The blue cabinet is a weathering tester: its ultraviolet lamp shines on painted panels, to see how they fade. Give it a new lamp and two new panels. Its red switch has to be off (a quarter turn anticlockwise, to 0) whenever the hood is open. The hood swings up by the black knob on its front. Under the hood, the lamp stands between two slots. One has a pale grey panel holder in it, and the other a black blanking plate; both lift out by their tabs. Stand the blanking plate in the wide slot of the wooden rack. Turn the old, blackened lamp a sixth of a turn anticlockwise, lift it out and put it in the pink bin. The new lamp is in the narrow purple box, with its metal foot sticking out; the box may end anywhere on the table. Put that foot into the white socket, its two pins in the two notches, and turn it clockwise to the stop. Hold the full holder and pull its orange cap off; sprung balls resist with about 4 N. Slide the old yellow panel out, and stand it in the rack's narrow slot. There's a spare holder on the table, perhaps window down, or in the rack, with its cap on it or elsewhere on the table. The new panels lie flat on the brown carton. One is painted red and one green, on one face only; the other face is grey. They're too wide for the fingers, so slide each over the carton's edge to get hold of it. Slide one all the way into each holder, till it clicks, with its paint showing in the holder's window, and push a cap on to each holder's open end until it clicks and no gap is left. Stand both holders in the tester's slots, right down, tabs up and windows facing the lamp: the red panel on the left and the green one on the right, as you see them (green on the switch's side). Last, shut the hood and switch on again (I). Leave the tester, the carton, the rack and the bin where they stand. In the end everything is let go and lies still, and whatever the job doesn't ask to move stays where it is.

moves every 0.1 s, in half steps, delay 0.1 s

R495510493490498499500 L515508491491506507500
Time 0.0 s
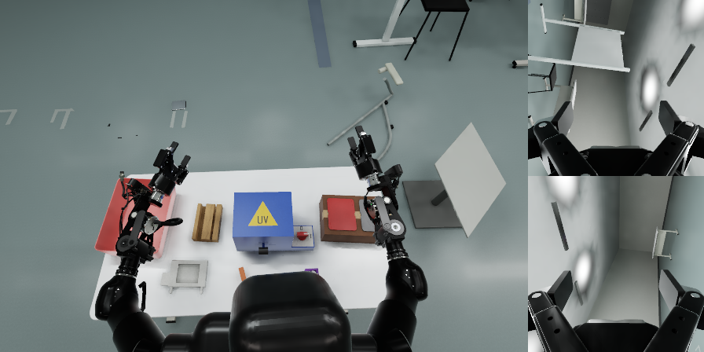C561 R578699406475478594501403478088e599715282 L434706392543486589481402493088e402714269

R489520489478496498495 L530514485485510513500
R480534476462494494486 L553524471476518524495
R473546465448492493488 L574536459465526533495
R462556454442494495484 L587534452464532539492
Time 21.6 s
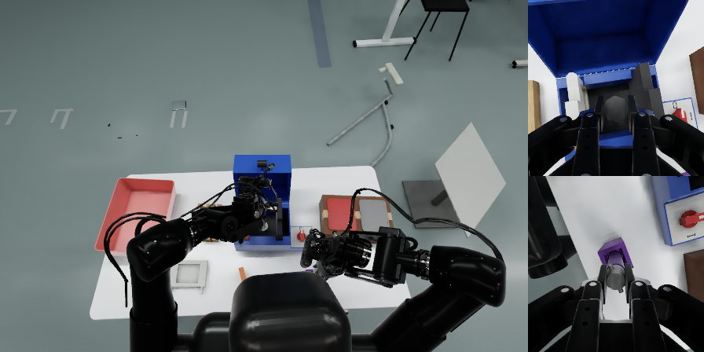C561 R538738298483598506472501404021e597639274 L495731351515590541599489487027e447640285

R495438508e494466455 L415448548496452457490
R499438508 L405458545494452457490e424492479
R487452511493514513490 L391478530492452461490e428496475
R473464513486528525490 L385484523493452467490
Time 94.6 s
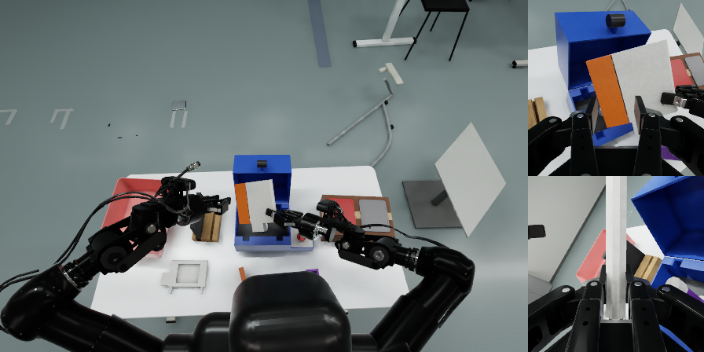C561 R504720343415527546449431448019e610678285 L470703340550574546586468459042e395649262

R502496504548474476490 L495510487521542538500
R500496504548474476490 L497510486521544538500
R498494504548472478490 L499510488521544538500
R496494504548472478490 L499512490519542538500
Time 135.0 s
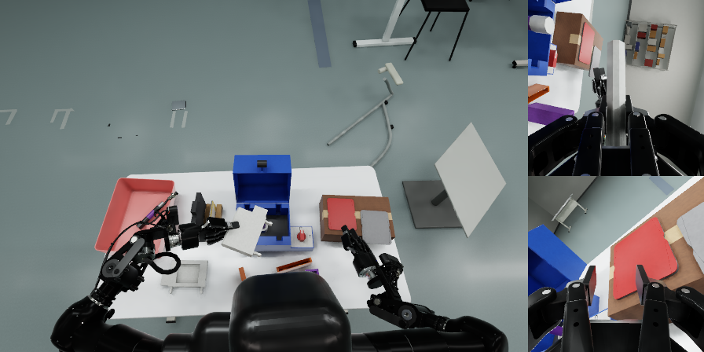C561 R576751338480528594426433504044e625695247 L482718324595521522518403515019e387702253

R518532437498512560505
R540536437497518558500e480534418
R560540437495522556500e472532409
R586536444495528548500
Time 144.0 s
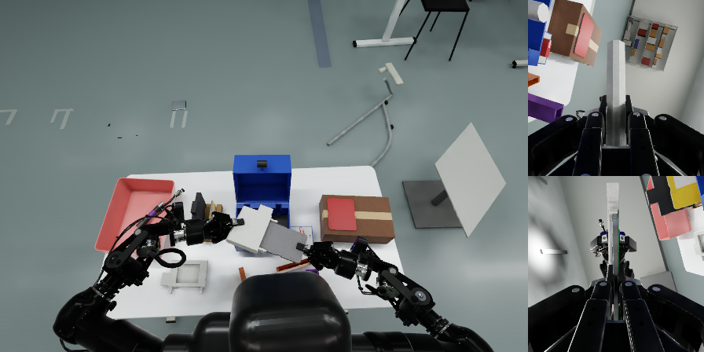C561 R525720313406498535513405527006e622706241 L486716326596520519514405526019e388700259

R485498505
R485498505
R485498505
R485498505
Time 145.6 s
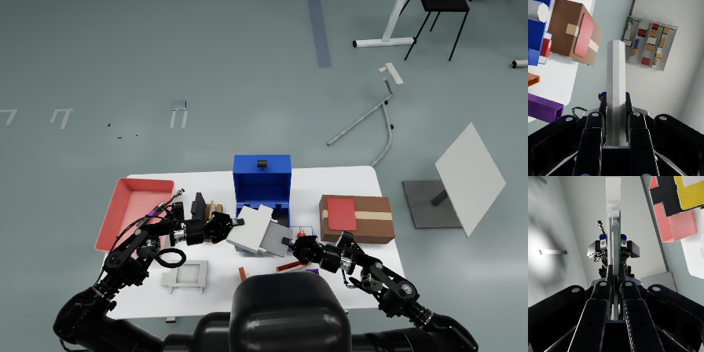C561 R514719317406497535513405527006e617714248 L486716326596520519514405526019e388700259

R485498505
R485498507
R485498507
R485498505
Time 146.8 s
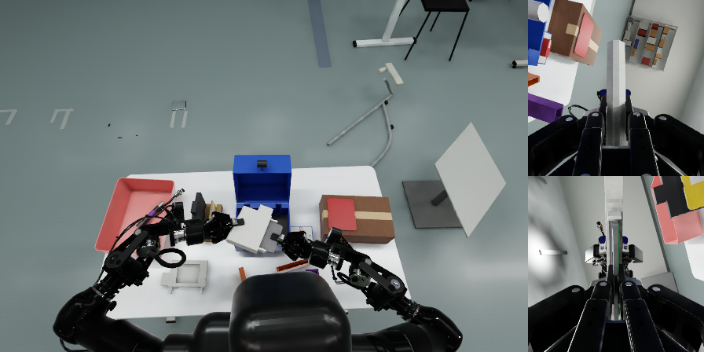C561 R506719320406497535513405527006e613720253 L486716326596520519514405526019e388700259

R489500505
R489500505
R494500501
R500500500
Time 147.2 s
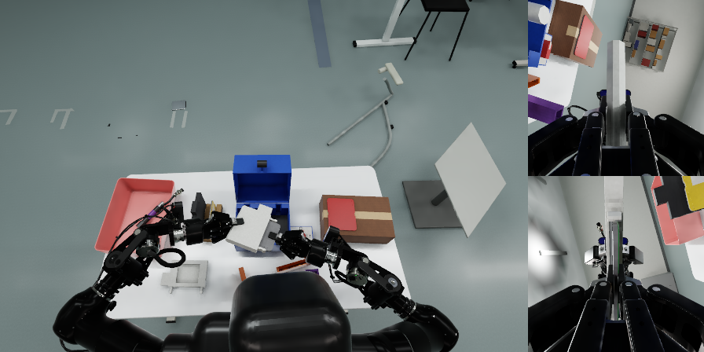C561 R505719321406497535513405527006e612721255 L485716326596520520514405526019e388700259

L502500496
L502500496
L502500496
R500500500500500500520 L502500496
R500500500500500500520 L502500496
R500500502500500500515
hold
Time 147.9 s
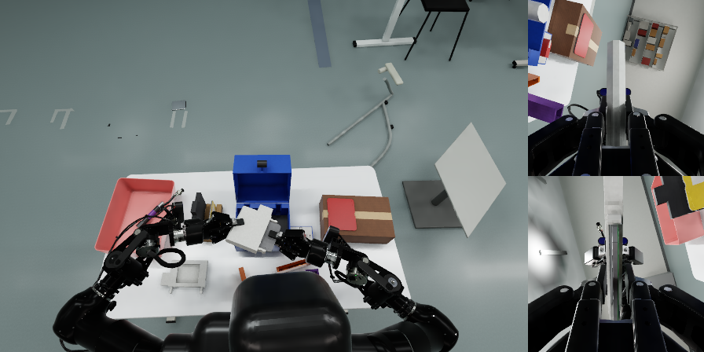C561 R505719321406497535513405527022e612721255 L485716326596520519515405526019e388700258

hold
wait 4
R515502493
R531502487
R557504491502502496500 L504502498505504507490
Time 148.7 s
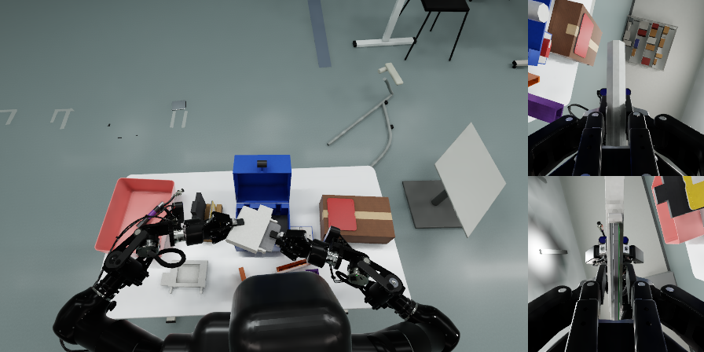C561 R506718320406497534513405527024e613719254 L485716326596520519515405526019e388700259

R573506497507504495500 L509504495513510511490
R582494528519506488507 L517506492526520519490
R581484554528506481507 L521510490536526525490
R571454561538506479510 L529512489540530526490
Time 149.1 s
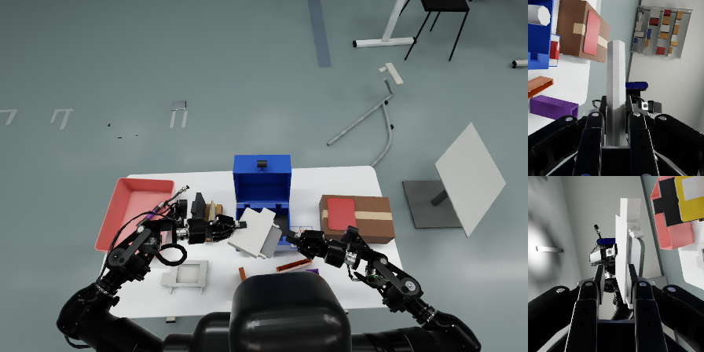C561 R520717322407499536508402518028e619711249 L488719324595529512527404511019e390700262

R559432556546504480506 L535514487542532526490e522494544
R550416545550502481510 L548520484542532528490e526492549
R547408539548502480508 L554526481544532528490
R546404526546502482506e517442514 L569530476544534526490
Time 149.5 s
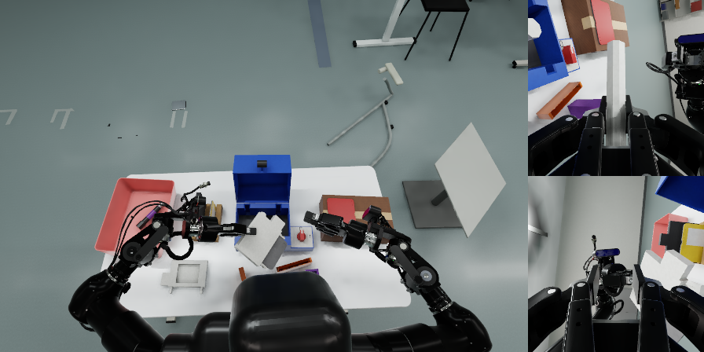C561 R532702333407500537495401486040e622703252 L495725321589546502545415475019e395700271

R546404522544502482500e515438509 L577532475542534526490e547496557
R549414515538498481500 L581530473542534526490e550480563
R551416511536496483500 L579528475544534528490
R541436508527498489500 L576522477546534528490
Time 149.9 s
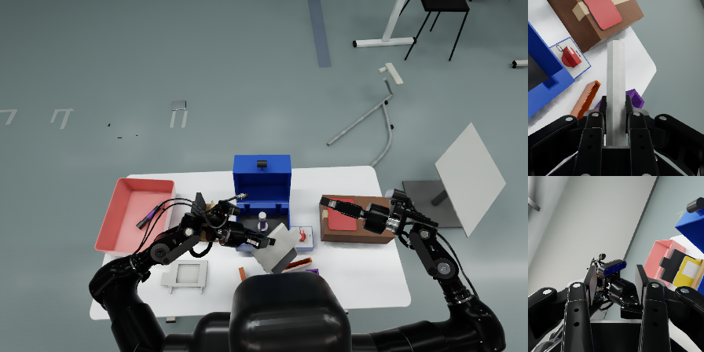C561 R542683336407500536483411458043e624694254 L509733317577564499551438440019e405700282

R532454503519498494500e506464503 L573520477546534526490
R516480502508498497500e504466498 L564518480544534526490e567450555
R506496503 L558520481544534528490e570434551
L547520492544530528490
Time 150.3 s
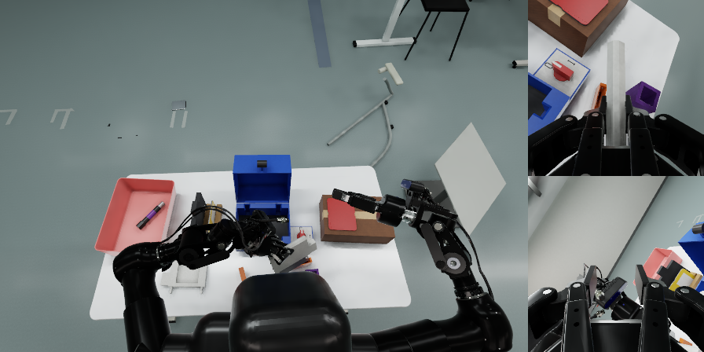C561 R547675337406500535481417448043e625688255 L522739312563577504542471414019e419696293

L541524492542530528490
L527530494526520519490e548462519
L514532499513510507490e525468510
L501520510508502505490
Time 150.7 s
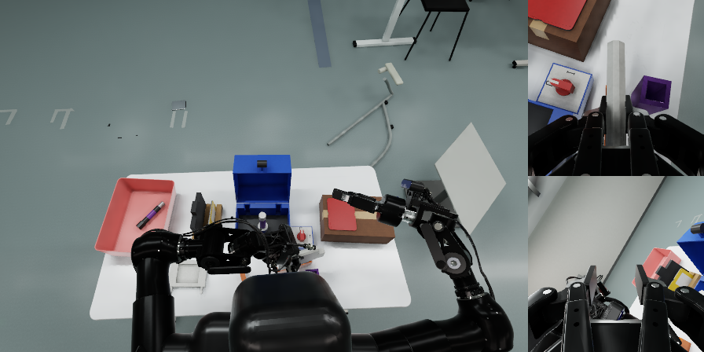C561 R547675337406500535480417448043e625688255 L529745310552584512528496404019e430688298

L499504506
L501498506
L499498508
L499498508
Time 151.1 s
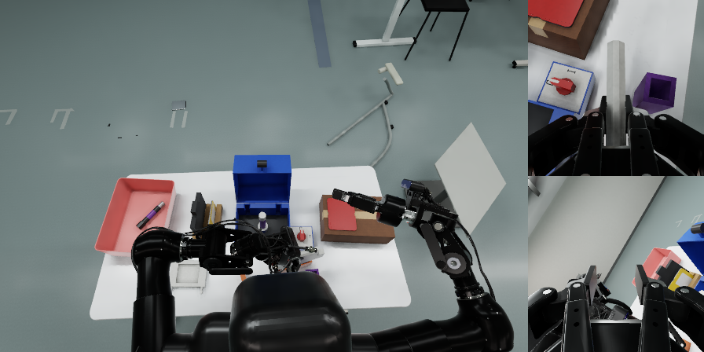C561 R547675337406500535480417448043e625688255 L529746311551585513527498404019e431686299

L499498508
L499498508
L499498508
L499498506
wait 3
L500506502
L498512502502500498490
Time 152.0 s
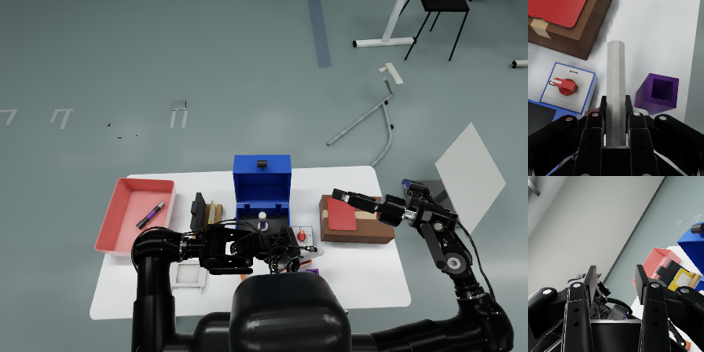C561 R547675337406500535480417448043e625688255 L529746311551585514528499404019e431686299

L498516500
L498512498e500468502
L498508500e504460504
L495506508
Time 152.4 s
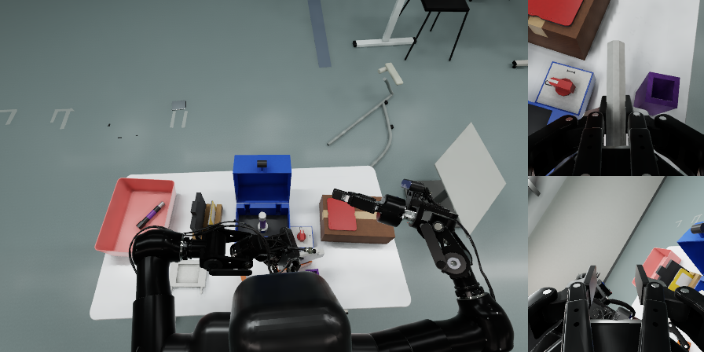C561 R547675337406500535480417448043e625688255 L529749311552584514527499404019e431685299

L498508504
L498510500
L500510498e504486500
L500510498e506484501
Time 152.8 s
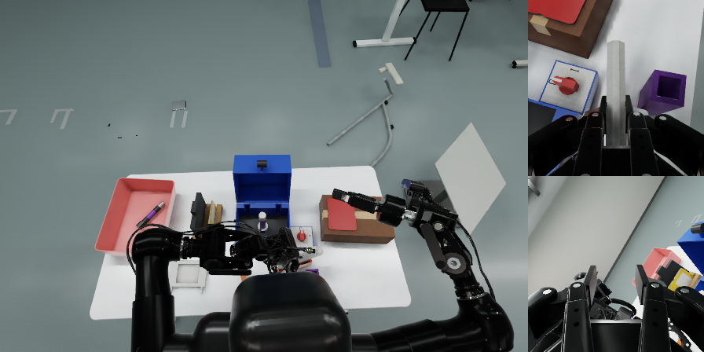C561 R547675337406500535480417448043e625688255 L529750312552584514528499404019e431683299

L500508500
L500510500
L500510498
L500512498
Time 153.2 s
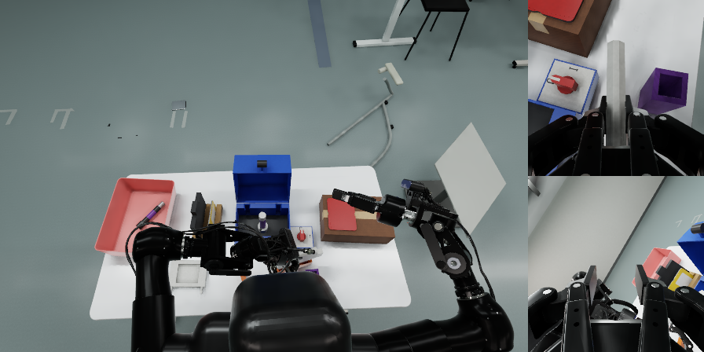C561 R547675337406500535480417448043e625688255 L529752312552584515528500404019e432681299

L500514498
L500516498
L500516498
L500516498e504500500
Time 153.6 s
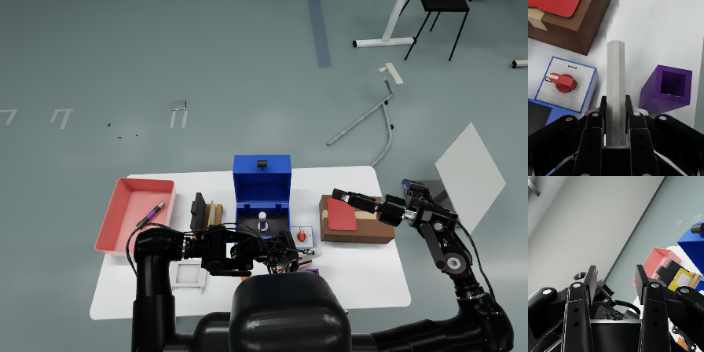C561 R547675337406500535480417448043e625688255 L529754312552584515528500404019e432683299

L500510498
L500506498
L502506498
L500510498
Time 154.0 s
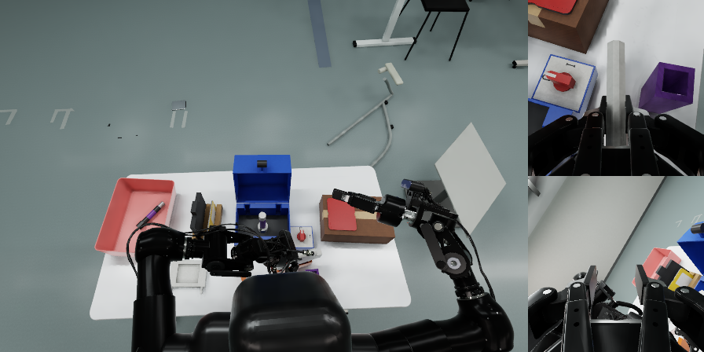C561 R547675337406500535480417448043e625688255 L529756312552584514528500404019e433683299

L500510498
L500512498
L500514498
L498518498
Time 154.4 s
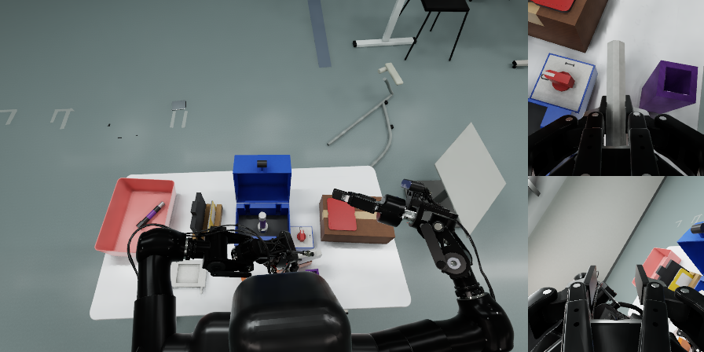C561 R547675337406500535480417448043e625688255 L529758312552584515528500404019e433684299

L500518498
L500514498
L498512498
L498512498
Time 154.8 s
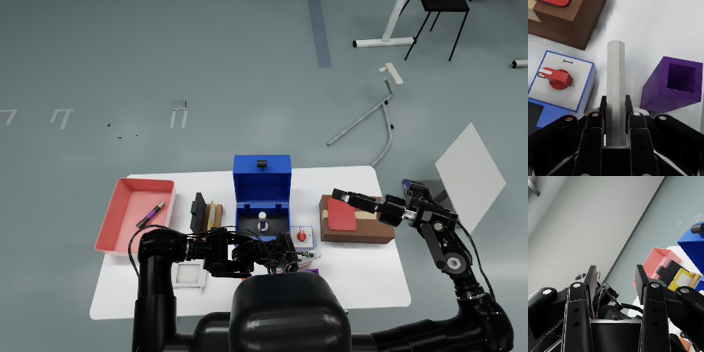C561 R547675337406500535480417448043e625688255 L529760312552584515528500404019e433685299

L500512498
L500514498
L500508498
L498506498
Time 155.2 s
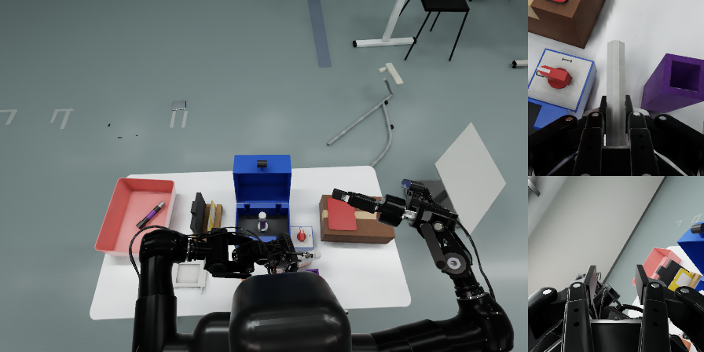C561 R547675337406500535480417448043e625688255 L529762312552584515528500404019e434686299

L498506496
L498506496
L498506496
L498506496
L496506496
L496506496
L496506496
L496508496
L496510498
L496510498
L496510496
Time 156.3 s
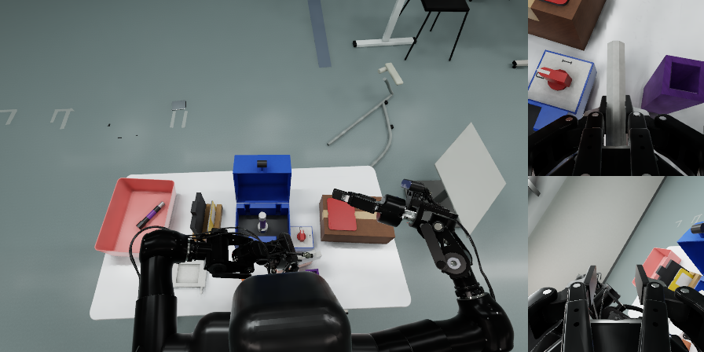C561 R547675337406500535480417448043e625688255 L529762312552584515528500404019e434686299

L500500500500500500490
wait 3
L500482500
L500462500
L502430504498498496490
L501412508497496494490
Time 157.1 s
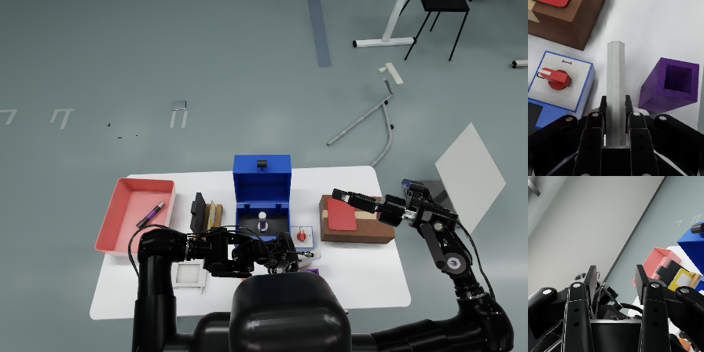C561 R547675337406500535480417448043e625688255 L529758311552584513528498404019e433684299

L498400522481484484490
Re502488496 L493396533464472475490
Re502486496 L488398539457466470490
L489402535457466470490
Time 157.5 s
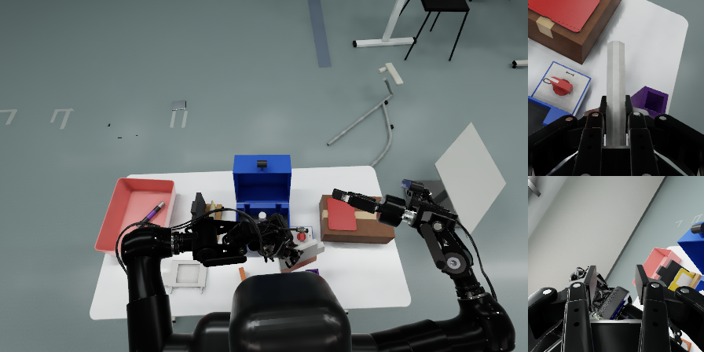C561 R547675337406500535481417448043e625687255 L528739314561579504539475411019e426678297

L492416521455470470490
L495426514453472469490
L496438504448474471490
L498444500448474471490
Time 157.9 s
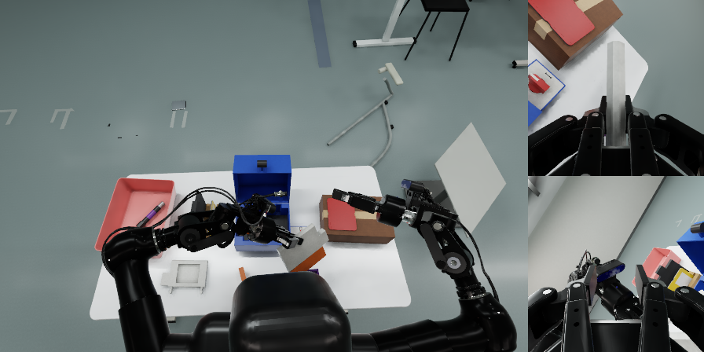C561 R547675337406500535480417448043e625686255 L527722315577564493546438437019e418677294

L498452496448476473490
L499454492448480473490e475506488
L497458490446482473490
L495462489444484473490
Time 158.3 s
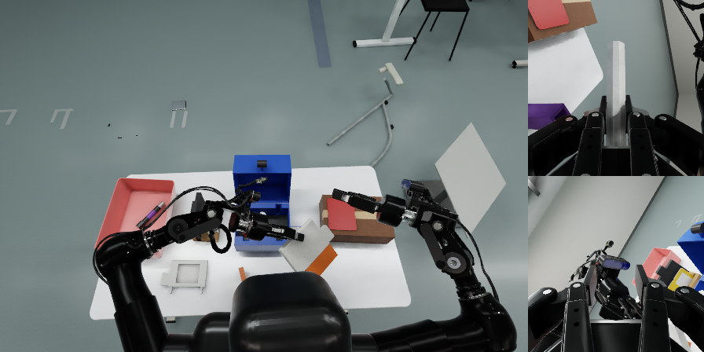C561 R547675337406500535480417448043e625686255 L528712313589543485538411474019e413679292

L495464489444486473490
L495466491444488473490
L493468491442490472490
L491468493442492472490
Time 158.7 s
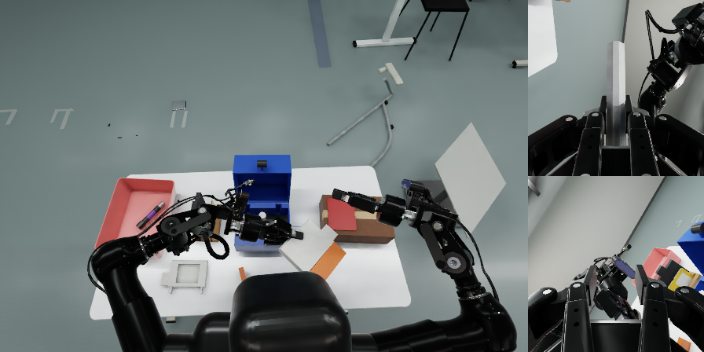C561 R547675337406500535480417448043e625686255 L528704310597517482520403517019e409683290

L488468495442492472490
L488470497442494472490
L486472499445496471490
L486474501445496471490
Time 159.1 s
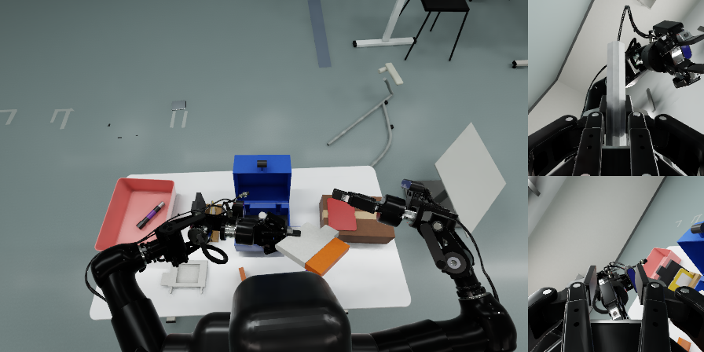C561 R547675337406500535480417448043e625686255 L526697309598490485500417556019e407689287

L484476502443498470490e494548483
L484476502443500468490e496552482
L481474506443500466490
L481476506445500467490
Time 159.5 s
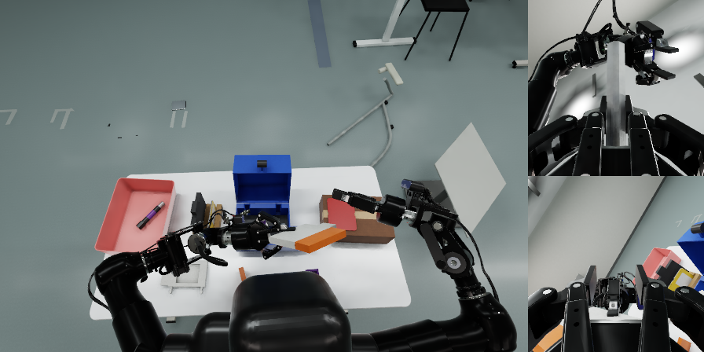C561 R547675337406500535480417448043e625686255 L522691311593465496484449585019e406698284

L483482510445502467490
L483484510445504467490e504556474
L483484514445504467490e505562468
L480484518445502467490
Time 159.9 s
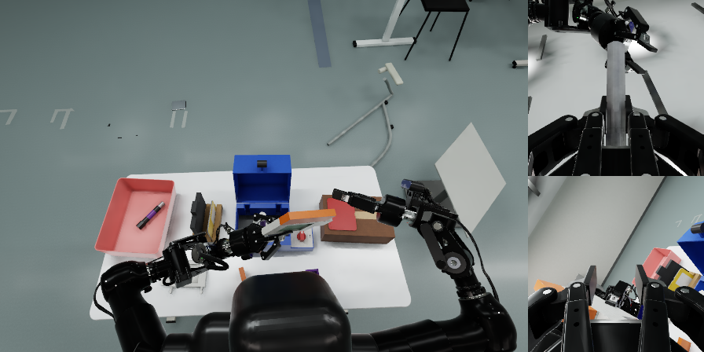C561 R547675337406500535480417448043e625686255 L518687314583446514478492597019e406706280

L482488522445504467490
L482486522447506465490
L483488527449506463490e519556466
L485488527447506463490e524558462
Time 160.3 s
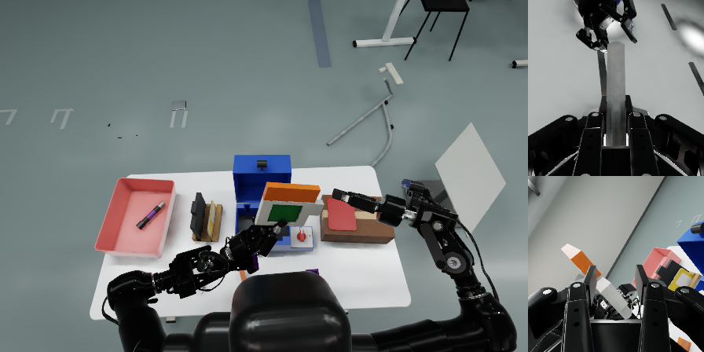C561 R547675337406500535480417448043e625686255 L514685321569438536485536592019e408715276

R485500507 L483490531445506463490
R469500511 L485490529449506463490
R446500517 L487492529451506463490
R432498522e486510545 L489492529453508465490
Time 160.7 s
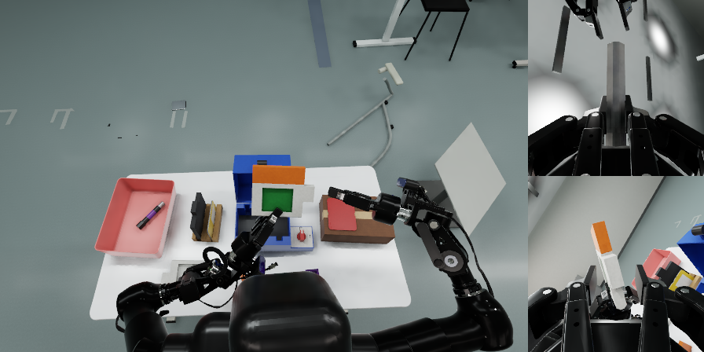C561 R543675339407501536480417448043e624687258 L510684329555441559502571570019e413724270

R440498516e486504539 L492490521466506473490
R455500512 L493488511478504480490e519522486
R475500506 L496492504489502489490
R490498499 L496492500
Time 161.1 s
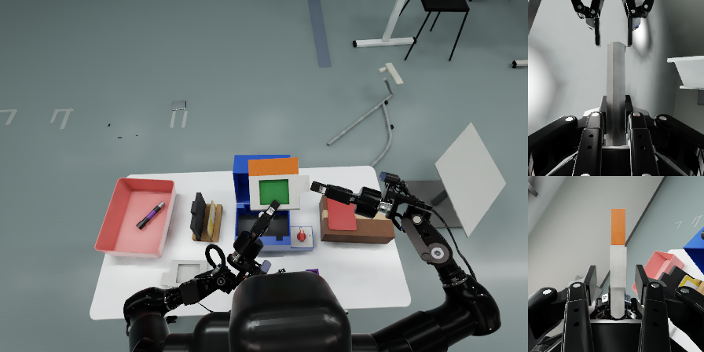C561 R532675342406501535480417448043e622689265 L509684333549447570517584551019e416728267

L498494500
L498492500
L498492500
L498492500
L498492500
L498492500
L498494498
L498496498
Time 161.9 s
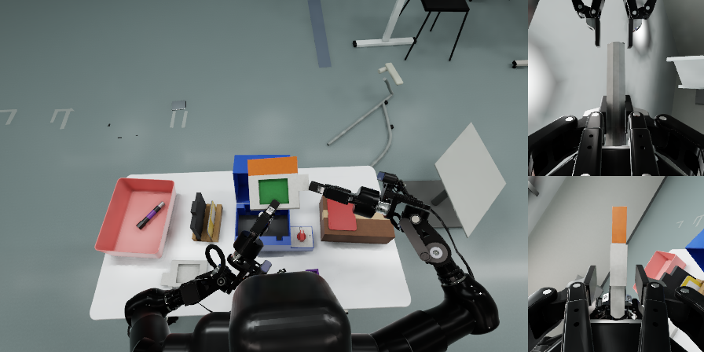C561 R532675342406500535480417448043e621689266 L509684333548447570518584551019e417729267

hold
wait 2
R490500503
R481500506498502500500
R473500508
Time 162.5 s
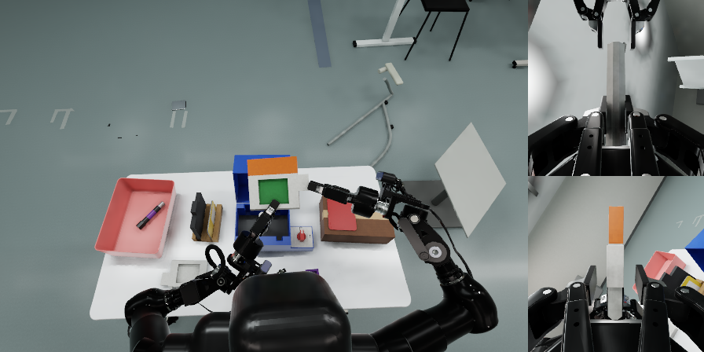C561 R531675343406501535480417448043e621690267 L509683333548447570518584551019e417729267

R469500509
R471498507498498500500
R475498506
R487498505
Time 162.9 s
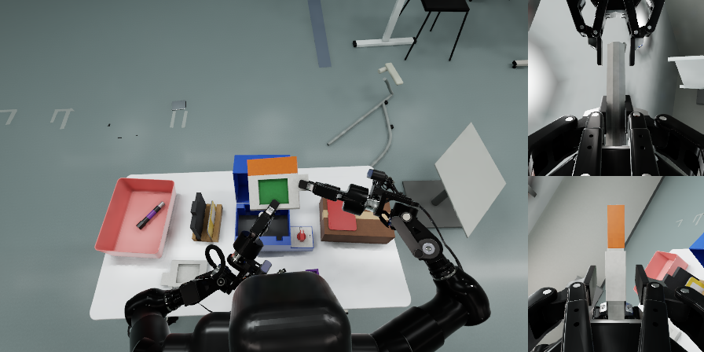C561 R525675344406501535480416449043e619691270 L509683333548447570518584551019e417729267

R496500504
R502500504500502500460
R502500502500502500460e502492498
R502500500500500500470
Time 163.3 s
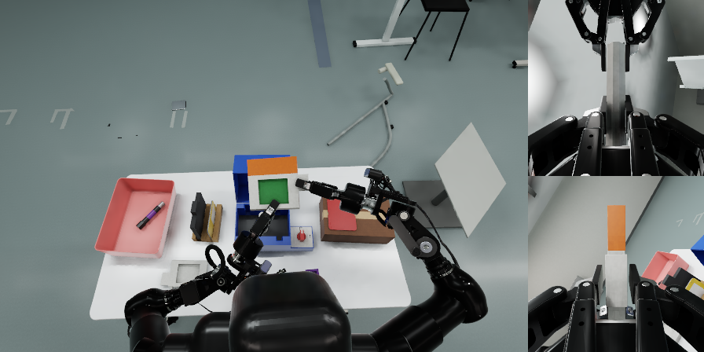C561 R523675345406501535480416450025e618691272 L509683333548447570518584551019e417729267

R502500500500500500482
R502500500500500500482
R502500500500500500482
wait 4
R500500500500500500514
R500500500500500500512
